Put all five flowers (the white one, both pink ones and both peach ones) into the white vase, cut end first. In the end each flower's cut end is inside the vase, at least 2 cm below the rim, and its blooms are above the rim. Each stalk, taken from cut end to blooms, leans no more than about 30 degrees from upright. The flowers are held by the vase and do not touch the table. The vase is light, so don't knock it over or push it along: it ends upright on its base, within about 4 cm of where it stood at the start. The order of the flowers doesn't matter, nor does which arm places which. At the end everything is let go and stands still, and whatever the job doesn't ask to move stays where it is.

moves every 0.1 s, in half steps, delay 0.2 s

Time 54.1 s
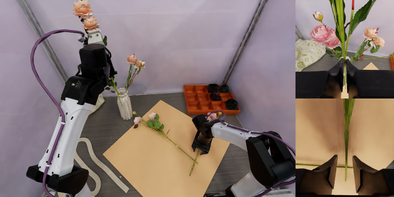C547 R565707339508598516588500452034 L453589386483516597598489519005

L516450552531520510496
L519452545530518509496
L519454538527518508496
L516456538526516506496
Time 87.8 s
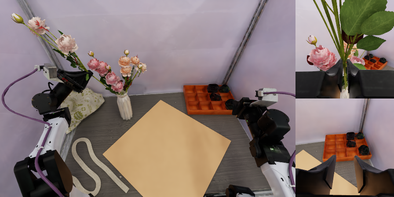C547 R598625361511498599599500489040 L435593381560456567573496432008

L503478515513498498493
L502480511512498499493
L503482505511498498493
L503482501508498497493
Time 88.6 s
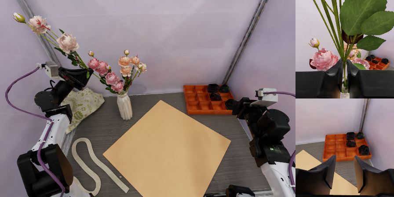C547 R598625361511498599599500489040 L435592384561454565572499431008

L500490500
L500494500
hold
hold
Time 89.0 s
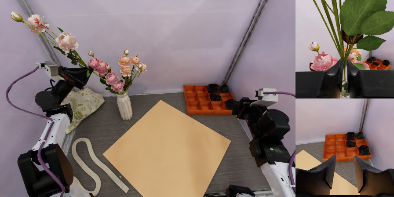C547 R598625361511498599599500489040 L435590384560452564573501432008

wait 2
L508522509
L516544516
L521564524
L521582531499498498493
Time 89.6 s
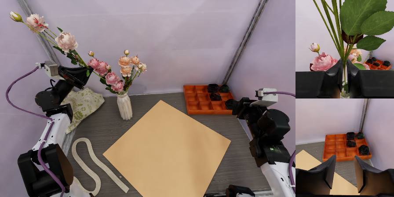C547 R598625361511498599599500489040 L436590384560451563573501431008

L520586533
L519582531498496501493
L519574528499496506493
L521570527497496509493
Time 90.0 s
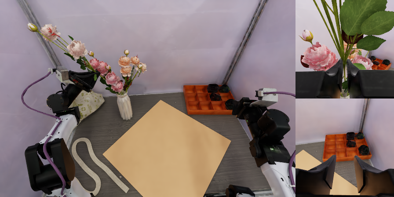C547 R598625361511498599599500489040 L441601389560452564572499431008

L523568530493496512493
L525572534489496515493
L524574539482496517493
L524580542476496519493
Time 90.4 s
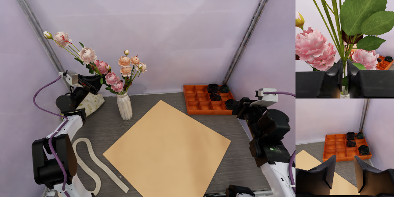C547 R598625361511498599599500489040 L445608393562454564572502431008

L524582542476498521493
L527580540475500524493
L528576537478500525493
L530574530479502526493
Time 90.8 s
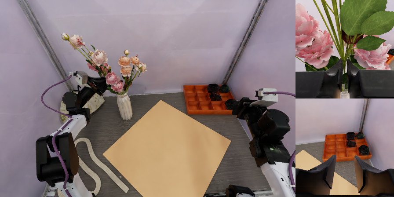C547 R598625361511498599599500489040 L448616398563463568574502432008

L527578522485504525493
L522580519487506523493
L517582515489508520493
L517580510492510517493
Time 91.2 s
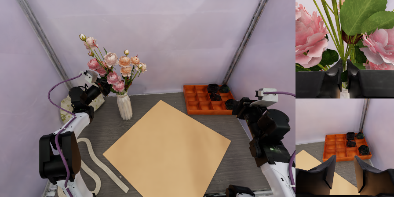C547 R598625361511498599599500489040 L452624402566475571574503433008

L518574505496510515493
L519570499496512515493
L519570496495512513493
L518572495495512513493
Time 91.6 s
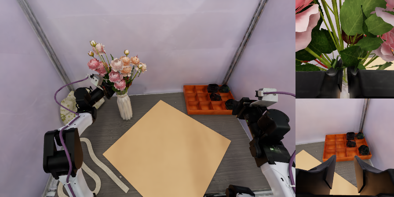C547 R598625361511498599599500489040 L454636406567482572574506433008

L516562492494512509493
L514550488493510507493
L511536485495510506493
L510526483496510505493
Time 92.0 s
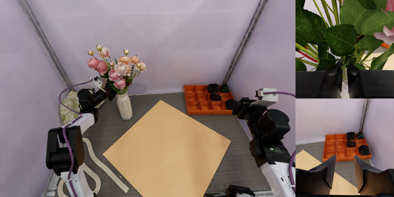C547 R598625361511498599599500489040 L454641408568485572573508432008

L512526482495510503493
L512524482495510503493
L509522484497508502493
L508512490498506501493
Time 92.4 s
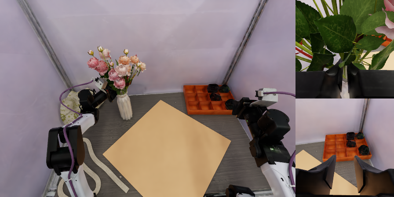C547 R598625361511498599599500489040 L455644407570487571572508431008

L505502494500504500514
L502498496500502500513
L501494497500502500512
L500492500
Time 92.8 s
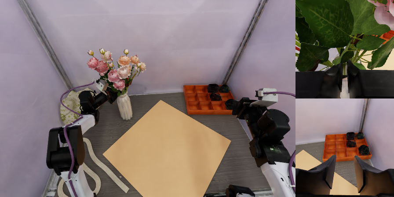C547 R598625361511498599599500489040 L456645406571488569570508429019

L479490480
L457488462
L441486441
L428484430
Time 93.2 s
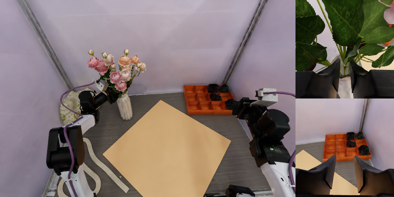C547 R598625361511498599599500489040 L456645404572488568569508428020

L429482435500498500506
L442480443502500499506
L455476451503500498505
L472474466
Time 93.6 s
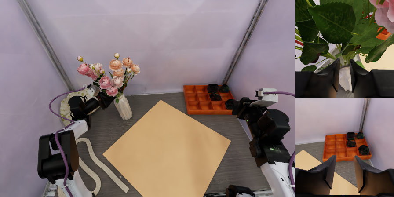C547 R598625361511498599599500489040 L446646396572490569570507429023

L477470470506500498508
L478468474507500500508
L475468474507500500506
L474468476507498500500
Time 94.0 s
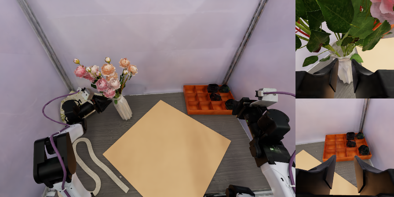C547 R598625361511498599599500489040 L442647390573490568569505428033

L478470479507498500500
L481472479507498500500
L479472480507498500500
L478472481507496500500
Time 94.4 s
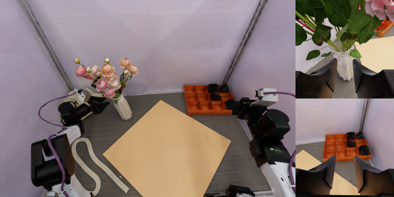C547 R598625361511498599599500489040 L439647388573490568568506427033

L483472485506496501500
L488472489504496499500
L493472493
L492476496
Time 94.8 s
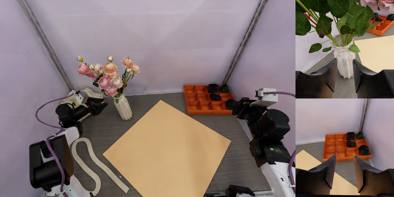C547 R598625361511498599599500489040 L437646386573490568568507427033

L492478496
L492478496
L492480496
L492486498
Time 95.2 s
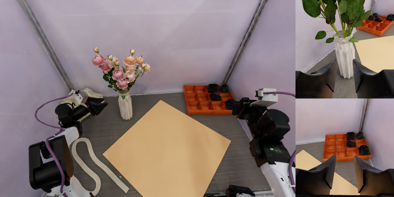C547 R598625361511498599599500489040 L437645386573489568568507427033

L494494502
L495500503
L498502504
L498502504
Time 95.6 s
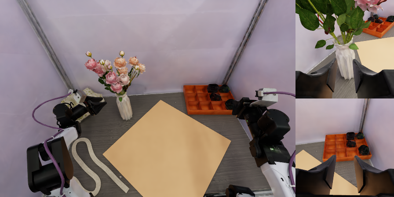C547 R598625361511498599599500489040 L437643385572488568569508428033

L498502504
L498502504
L498502504
hold
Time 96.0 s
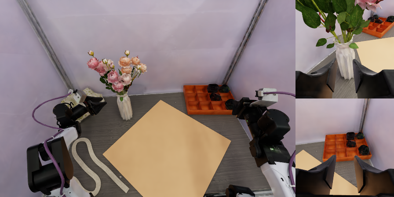C547 R598625361511498599599500489040 L437643385572488568569507428033

hold
hold
hold
hold
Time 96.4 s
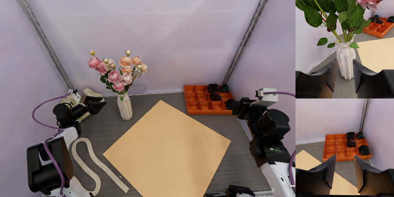C547 R598625361511498599599500489040 L436643385572488569570508429033

hold
hold
hold
hold
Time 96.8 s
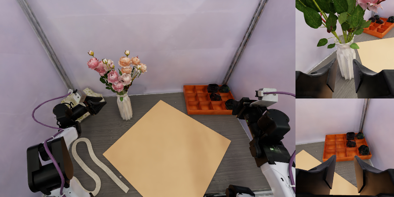C547 R598625361511498599599500489040 L436643385572488569570508429033

hold
hold
hold
hold
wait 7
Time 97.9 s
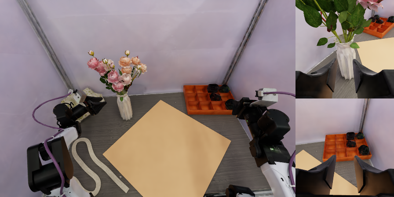C547 R598625361511498599599500489040 L436643385572488569570507429033

hold
hold
hold
hold
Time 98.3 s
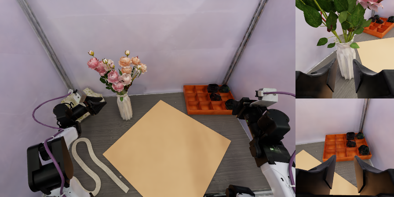C547 R598625361511498599599500489040 L436643385572488569570507429033

done
